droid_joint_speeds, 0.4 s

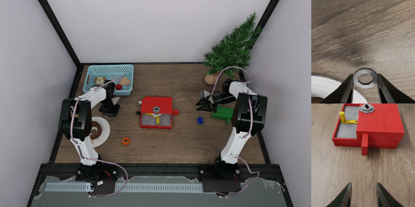R joints -10 111 75 -69 -55 -109, 325 -224 108, -1 83 -55, 100 0 -1, 28. L joints -8 107 69 -54 1 6, 314 264 34, -3 0 -100, -22 -97 0, 27. Camera -168 -8 952, 52 2 -85, 0 -100 -2

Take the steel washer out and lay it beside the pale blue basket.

[0.00, 0.00, 0.00, 0.00, 0.00, 0.00, 0.70, 0.00, 0.05, -0.07, 0.12, 0.00, 0.00, 1.00]
